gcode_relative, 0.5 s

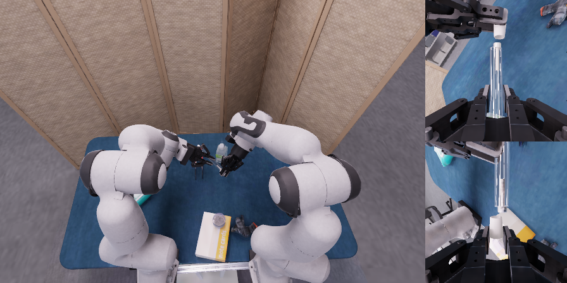R 364 -47 212, -51 51 -69, 19 -71 -68, 18. L 446 23 178, -10 -85 -52, -61 47 -64, 17. Camera -134 -9 1205, 56 2 -83, 2 -100 -1

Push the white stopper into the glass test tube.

T1 G91 G1 X-0.3 Y-0.3 Z-0.3 A0.0 B-0.3 C0.1 S0.2
T2 G91 G1 X0.0 Y0.6 Z-0.1 A0.0 B0.0 C0.0 S0.0
